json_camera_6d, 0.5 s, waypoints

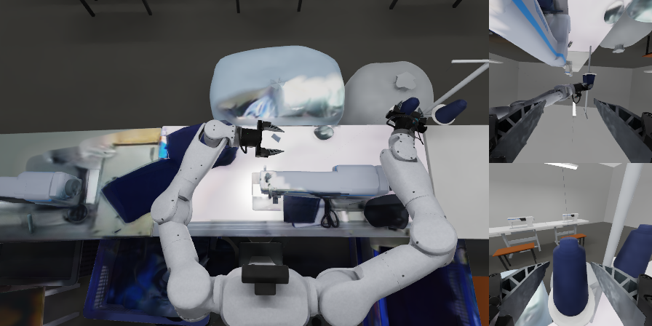R 622 -213 1075, 45 -77 46, 89 44 -13, 65. L 140 -83 1057, 99 11 8, 8 -94 33, 77. Camera 1352, -5 -26 -97
{"right": {"position": [0.622, -0.213, 1.075], "rotation": [0.104, -0.469, -0.877, 0.888, 0.440, -0.130], "gripper": 0.065}, "left": {"position": [0.140, -0.083, 1.057], "rotation": [-0.114, 0.318, 0.941, 0.075, -0.942, 0.327], "gripper": 0.077}}

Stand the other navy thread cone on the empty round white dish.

{"right": {"position": [0.592, -0.161, 1.043], "rotation": [0.104, -0.469, -0.877, 0.889, 0.440, -0.129], "gripper": 0.065}, "left": {"position": [0.140, -0.083, 1.057], "rotation": [-0.114, 0.317, 0.941, 0.075, -0.942, 0.327], "gripper": 0.078}}
